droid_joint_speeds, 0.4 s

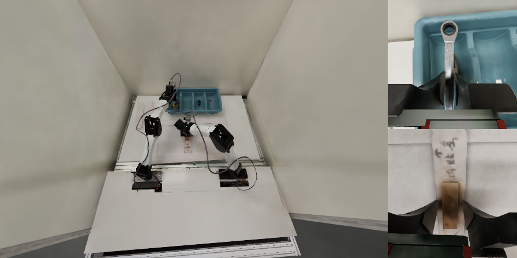R joints 51 121 86 -30 28 46, 332 26 37, 58 0 -81, 0 -100 0, 50. L joints -15 154 146 -24 -9 -5, 680 149 115, 85 -7 -52, -9 -100 -2, 19. Camera -181 -1 968, 51 -3 -86, -3 -100 1

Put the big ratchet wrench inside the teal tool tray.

[0.00, -0.33, 0.01, 0.02, 0.00, -0.01, 0.39, 0.00, 0.04, -0.18, 0.18, 0.01, -0.01, 1.00]
